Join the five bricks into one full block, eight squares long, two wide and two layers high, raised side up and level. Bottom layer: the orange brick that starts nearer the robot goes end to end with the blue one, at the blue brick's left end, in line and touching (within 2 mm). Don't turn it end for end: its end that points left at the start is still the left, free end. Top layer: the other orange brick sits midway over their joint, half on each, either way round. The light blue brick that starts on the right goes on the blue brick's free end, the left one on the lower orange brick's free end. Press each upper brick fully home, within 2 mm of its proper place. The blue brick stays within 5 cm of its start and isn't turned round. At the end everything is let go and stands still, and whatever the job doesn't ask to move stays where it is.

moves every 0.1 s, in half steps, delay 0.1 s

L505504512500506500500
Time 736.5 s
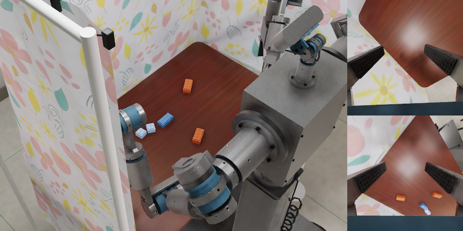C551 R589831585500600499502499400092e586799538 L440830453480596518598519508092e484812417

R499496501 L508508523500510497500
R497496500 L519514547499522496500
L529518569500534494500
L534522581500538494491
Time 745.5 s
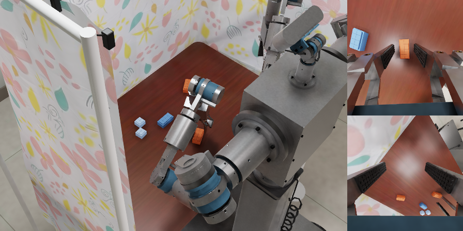C551 R589831585500600499502499400092e586799538 L524855523509596526595500468049e490803436

L499512499
L500522494500498500500
L500536494
L502550496e487506483
L500542497e481498488
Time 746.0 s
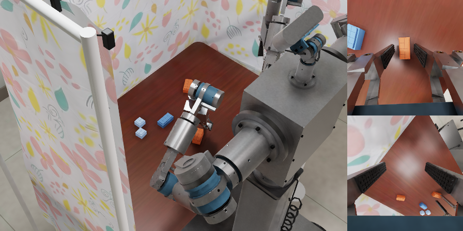C551 R589831585500600499502499400092e586799538 L524860523509596527595500469049e490805433

L497528497
L499512499500498500460
L500502500500498500460
L500500500500500500464
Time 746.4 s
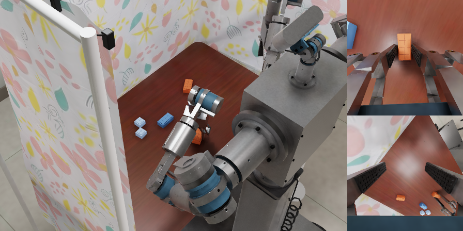C551 R589831585500600499502499400092e586799538 L523865522508596526595500469034e488805431

L500500500500500500471
L500500500500500500471
L500500500500500500471
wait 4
L500488500
L500478500
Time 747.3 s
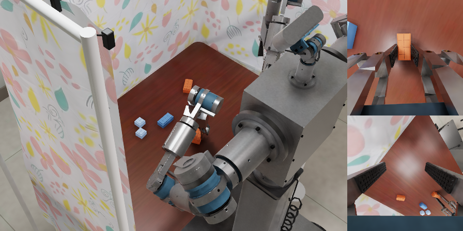C551 R589831585500600499502499400092e586799538 L523865522508596526595500469031e487805432

L483460499499506501490
L466444502500510500490e458466517
L426462503500520500490e434462499
L392486502500532500490
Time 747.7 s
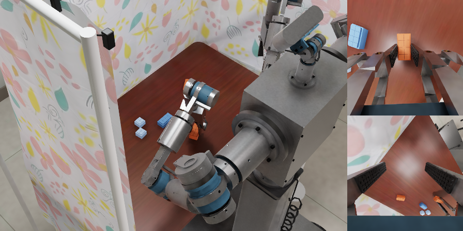C551 R589831585500600499502499400092e586799538 L518857522510596525593500463031e482800433

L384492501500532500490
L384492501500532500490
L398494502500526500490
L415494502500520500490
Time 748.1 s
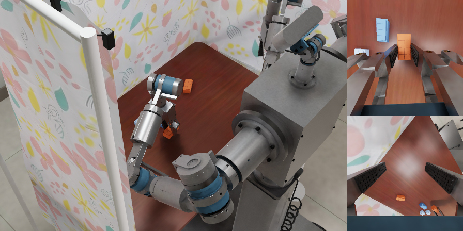C551 R589831585500600499502499400092e586799538 L494856522516596521580500440031e469793430

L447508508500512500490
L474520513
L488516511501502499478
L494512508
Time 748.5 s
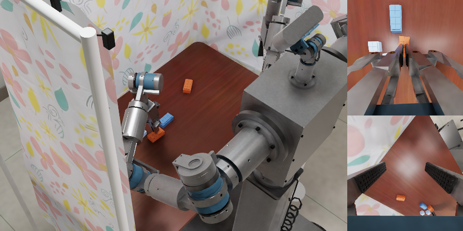C551 R589831585500600499502499400092e586799538 L482857524517596521576501435002e464789430

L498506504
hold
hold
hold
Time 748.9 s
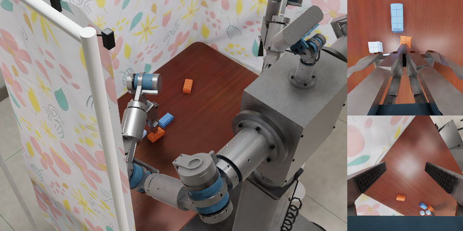C551 R589831585500600499502499400092e586799538 L481859524517596521576501435000e465789430

hold
L500500500500500500540
L500500500500500500540
L500500500500500500540
L500500500500500500525
L500500500500500500512
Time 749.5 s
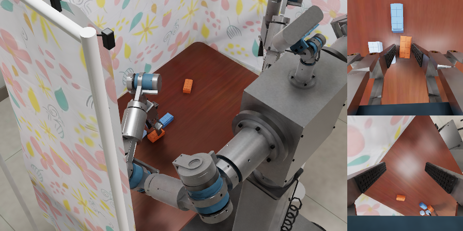C551 R589831585500600499502499400092e586799538 L481859524517596521576500435044e465789430

L500500500500500500505
hold
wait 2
L503508500500506500500
L507514502500514500500
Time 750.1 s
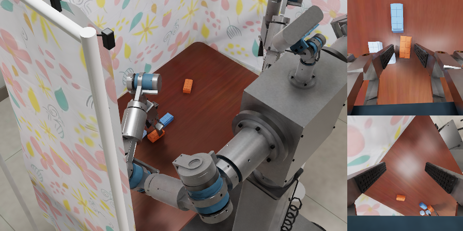C551 R589831585500600499502499400092e586799538 L481859524517596521575501434051e465789431

L507522502500514500500
L507526502499512501500
L503524500499506501500
L501520501
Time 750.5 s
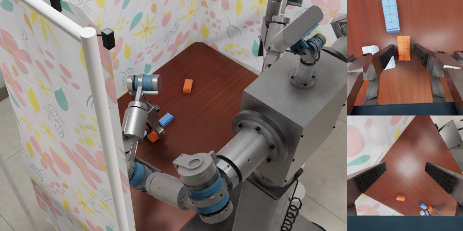C551 R589831585500600499502499400092e586799538 L483864525519596518568501427051e466789432

L500512500500500500460
L500502500500500500460
L500500500500500500461
L500500500500500500471
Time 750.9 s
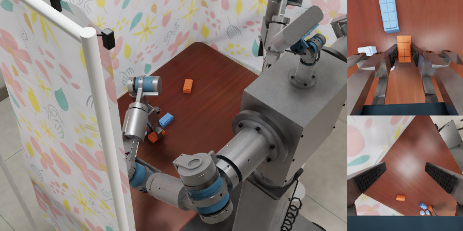C551 R589831585500600499502499400092e586799538 L483866525519596518568500427031e467789432

L500500500500500500471
L500500500500500500471
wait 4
L498498510500494500490e503498506
L493494528500484500490e508492517
L493492531500484500490e509490519
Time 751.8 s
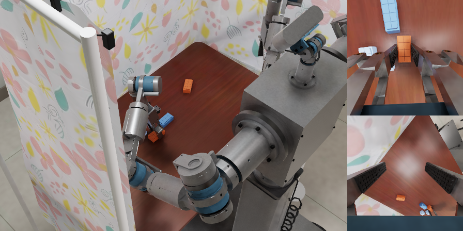C551 R589831585500600499502499400092e586799538 L483866526519596519571500429031e467789433

L498496515500492500490e504496510
hold
hold
hold
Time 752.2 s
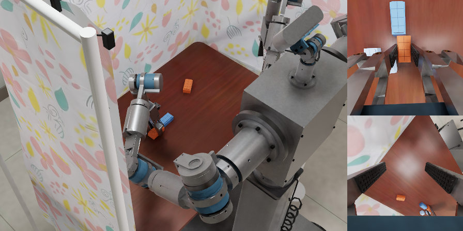C551 R589831585500600499502499400092e586799538 L483865529518596519574500433031e468788435

hold
L497500506e501498504
L492502515e505490514
L492502518e506490516
L495500510e503494509
L500500503
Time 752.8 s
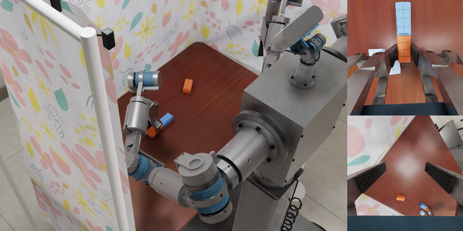C551 R589831585500600499502499400092e586799538 L481866531517597519575500434031e469787437

hold
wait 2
L503500497
L504500496
hold
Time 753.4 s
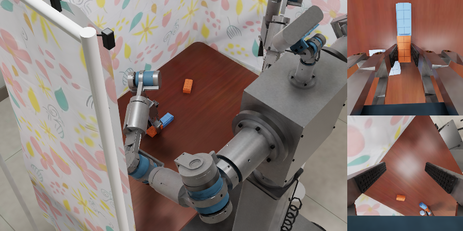C551 R589831585500600499502499400092e586799538 L481865532518596520575500433031e469787437

hold
hold
hold
R487504501500494500500 L500500500500500500517
R476508503499488501500 L500500500500500500517
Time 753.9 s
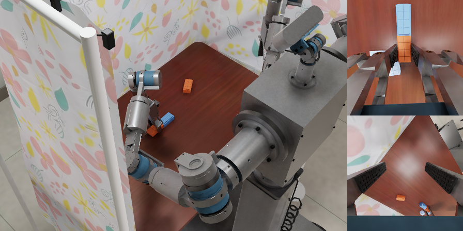C551 R589831585500600499503499400092e586799537 L482865532518596520574500433031e469787437

R449518504497474503494 L500488500500500500515
R423526506498460504494 L500478500500500500505
R413530507498454504490e504506499 L494456497
R408532506496454504494e508508514 L490434495500498500500
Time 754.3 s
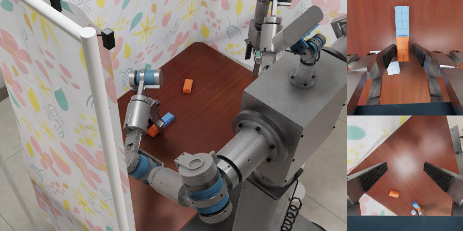C551 R576835586499600497526497403086e585798535 L482862531518596519574500433045e468786437

R408530509496454504491 L451454474500490500500
R409532508498452504493 L417482454500486500500
R406530508498452504490 L417496454500486500500
R406532508496454504493e501494540 L431500461500488500500
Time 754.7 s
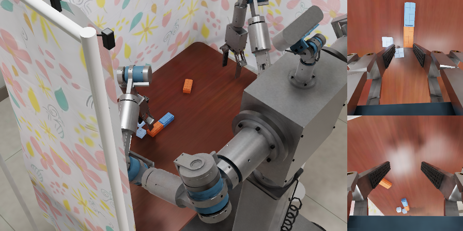C551 R556843588498600493558496419075e584797537 L471853526516596521579500439045e462784432

R406530508497454506491e505494550 L453500473500492500500
R410530509498452504494 L471500483
R408530509498452504490 L488500492
R406530511497454506493
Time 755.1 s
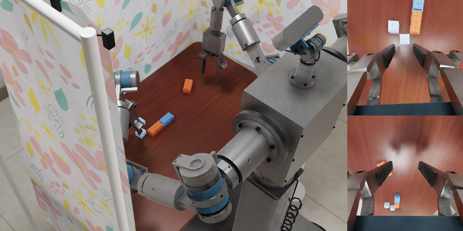C551 R535850588497599489584497446064e582792545 L462853521515596522582500443045e458784427

R413528509496456504491e484450556
R419524510498458504495e485440560
R443516509500472503495
R464508506499484501500
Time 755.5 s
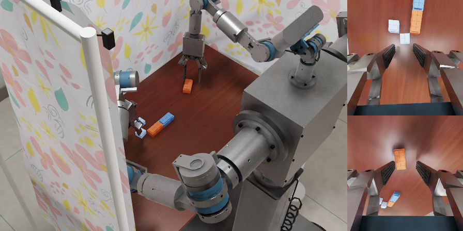C551 R517856590498599486597498476054e579782555 L461853521515596522582500443045e458784426

R483502505499492501500
R496498504
hold
hold
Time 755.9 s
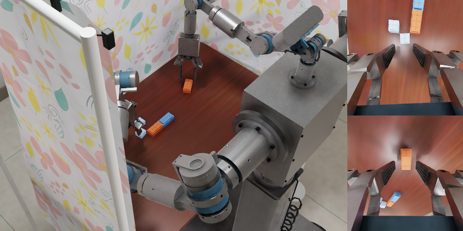C551 R514857591498599486598499481053e578778559 L461853521515596522582500443045e458784426

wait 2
R501510501
R504518502
R503532500
R503544500500498500500
R503536500
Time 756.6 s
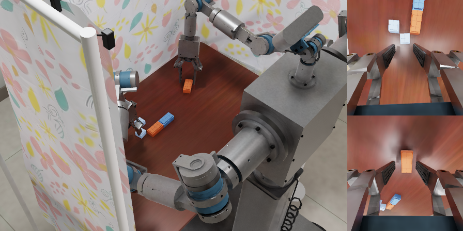C551 R514862591498599486598499481053e578779559 L461853521515596522582500443045e458784426

R500522500
R500510500500500500460
R500502500500500500460
R500500500500500500460
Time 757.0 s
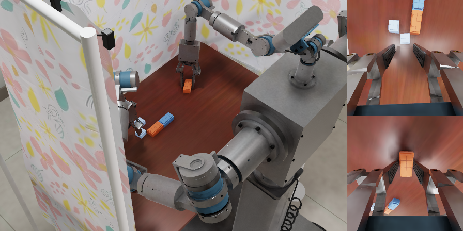C551 R514866591498599486598499482035e579780559 L461853521515596522582500443045e458784426

R500500500500500500470
R500500500500500500470
R500500500500500500470
R501490499
R500478500
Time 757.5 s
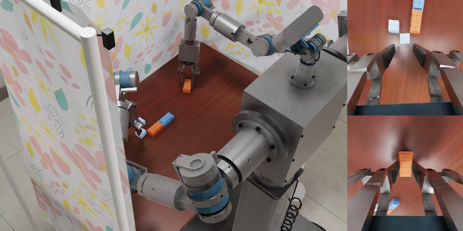C551 R514866591498599486598500482031e579780559 L461853521515596522582500443045e458784426

R499470499
R501464499
R500478500
R500496500
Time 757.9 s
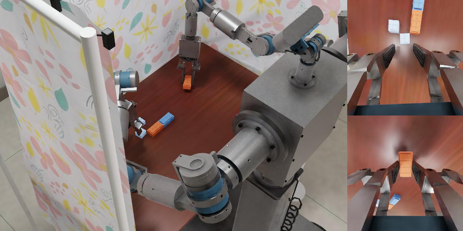C551 R515860592498599486598500481031e578779559 L461853521515596522582500443045e458784426

R500500500
hold
R496498496500502500490e497500497
R485494487501506501490e496500493
R471492472503510500490e493502487
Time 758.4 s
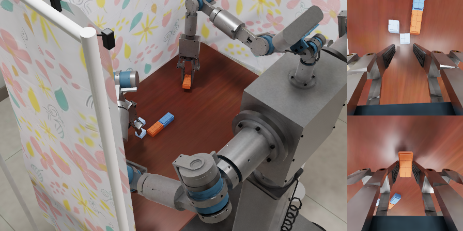C551 R514859591497599486598500480031e578779558 L461853521515596522582500443045e458784426

R461490457503516500490e491500484
R454486444501520501490e491502478
R447484434503520503490e488502475
R446484424503522503490e488504473
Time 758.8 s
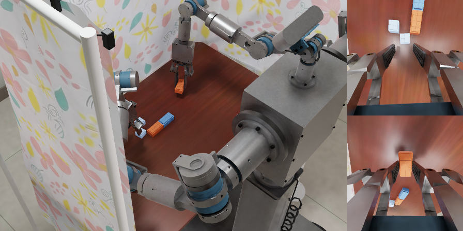C551 R505857581495599488594500466031e576779554 L461853521515596522582500443045e458784426

R449486416500524503490e488502473
R454490412499524501490e488500473
R461492408497524500490e490500474
R468492410497522500490e491502476
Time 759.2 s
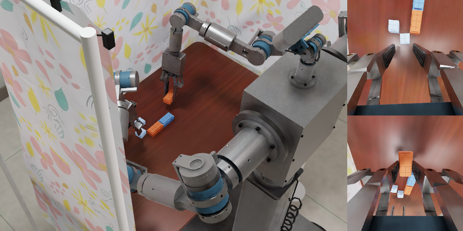C551 R495854562492599489585501448031e574780549 L461853521515596522582500443045e458784426

R475496414499518499490e492504477
R482498424499516499490e495502480
R488498440499514499490e496504484
R493500454499510499490e498504489
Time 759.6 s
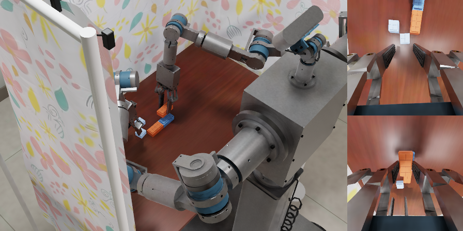C551 R490854545492599489576499436031e572780544 L461853521515596522582500443045e458784426

R497500473500506500490e500504494
R499500490e501504499
hold
hold
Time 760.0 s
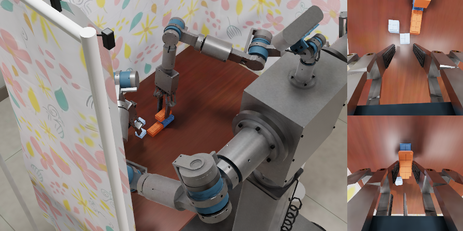C551 R489853540491599490574499433031e572780543 L461853521515596522582500443045e458784426

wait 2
R497506497
R495514494
R492518491
R490520490500498500490
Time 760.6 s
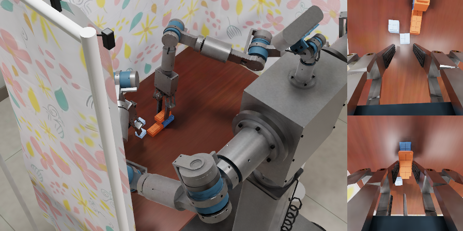C551 R489855539492599489574499433031e572780542 L461853521515596522582500443045e458784426

R495516491
R495512494
R496510496
R497506497
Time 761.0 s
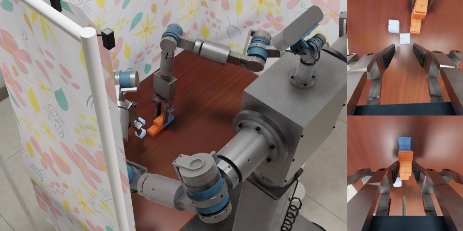C551 R487859538492599489574499433031e571780541 L461853521515596522582500443045e458784426

hold
hold
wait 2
R497500500
R496502501
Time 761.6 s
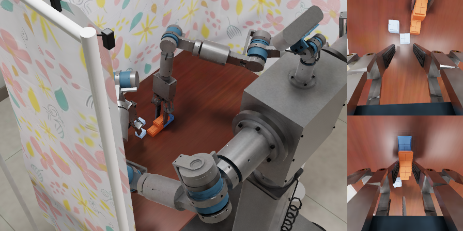C551 R487859538492599489574499433031e571779541 L461853521515596522582500443045e458784426

R496502501
R497502500
R497504500
R499506499
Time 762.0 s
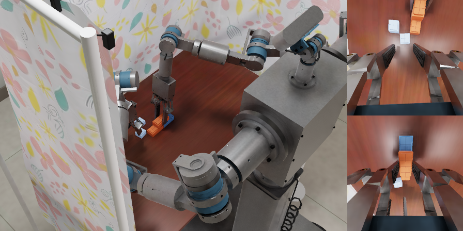C551 R486860538492599489574499433031e570778541 L461853521515596522582500443045e458784426

R500506500
R500506500
R500504500
hold
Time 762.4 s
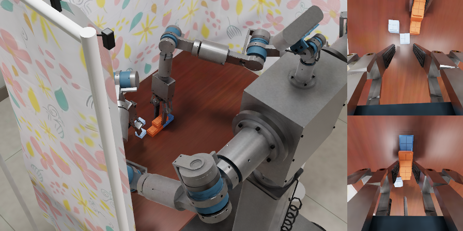C551 R486860538491599489574499433031e570778540 L461853521515596522582500443045e458784426

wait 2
R500504500
R500506500
R501504499
hold
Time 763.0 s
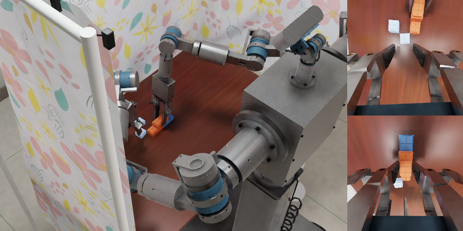C551 R486861538491599489574499433031e570778540 L461853521515596522582500443045e458784426

hold
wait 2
R500500500500498500516
R499500501500498500516
R500500500500500500515
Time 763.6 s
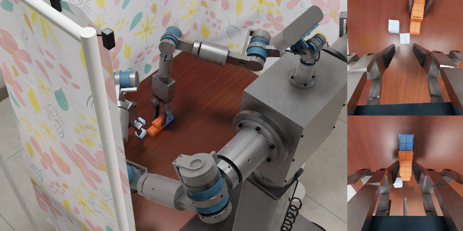C551 R486861538491599489575499433036e571779540 L461853521515596522582500443045e458784426

R500500500500500500505
hold
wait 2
R500488500 L505506506
R500478500 L510510510
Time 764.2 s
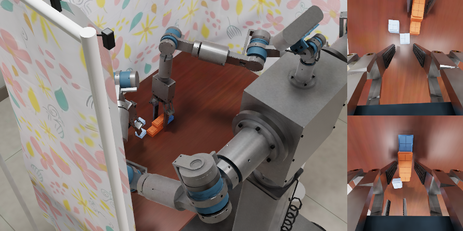C551 R486861538492599489575499433045e570779540 L461853521515596522582500443045e458784427

R504454504 L519522521500498500505
R511432509 L527534529500498500505
R541450533 L518542519
R571474556 L507546507
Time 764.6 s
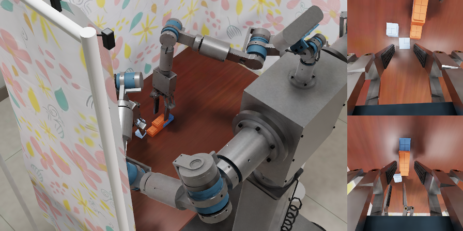C551 R488850539491599489575500434045e572779543 L465859524515596522583500444048e461786429

R587488564 L504534502
R585488565 L500522500
R576490558 L500510500500500500460
R566492551 L500502500500500500460
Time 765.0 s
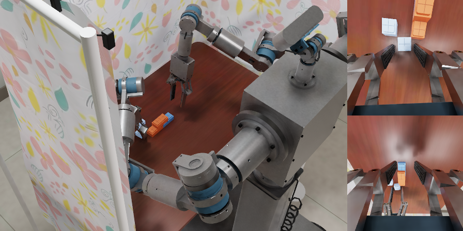C551 R505846552491599490575500434045e581790551 L465865525515596522583500444043e463788429

R545494534 L500500500500500500464
R528498521 L500500500500500500471
R511498509 L500500500500500500471
L500500500500500500471
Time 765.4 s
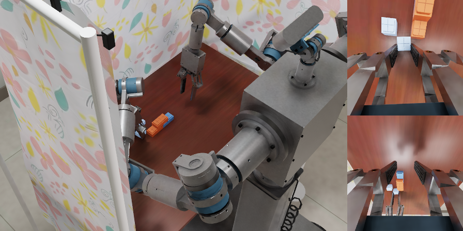C551 R513845558491599490575500434045e586794556 L465866525515596522583500444030e463788429

hold
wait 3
L499486499
L497472497
L499448490501508501490
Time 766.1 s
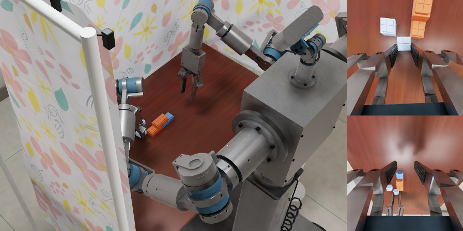C551 R514845559491599490575500434045e587794556 L466864525515596522582500443030e462787429

L503428483501516501490
L512462486500518500490
L521500494500516500490
L521512499500508500490
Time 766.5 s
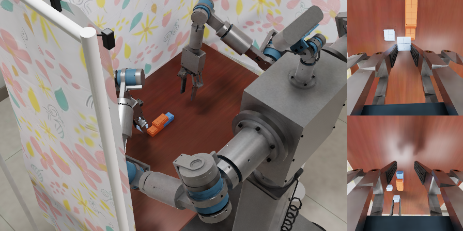C551 R514845559491599490575500434045e587794556 L468854523517596521576501435030e460784429

L514512503
L506506503
hold
hold
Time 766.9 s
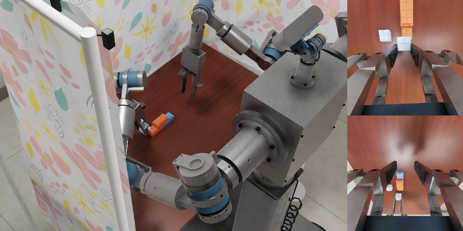C551 R514845559491599490575500434045e587794556 L469856522518596520574501433030e461785429

hold
L514506509e507502507
L539516524e519506521
L544516524e523506522
L522508512e512504510
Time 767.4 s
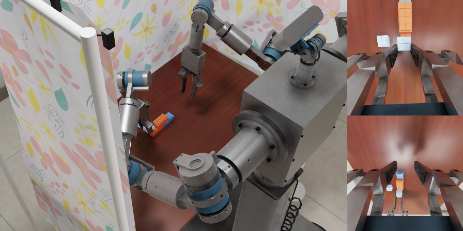C551 R514845559491599490575500434045e587794556 L474858525517596520574501433030e463786431

L504502502
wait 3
L501502501e501500501
L504502502e501500501
L504500502e501500501
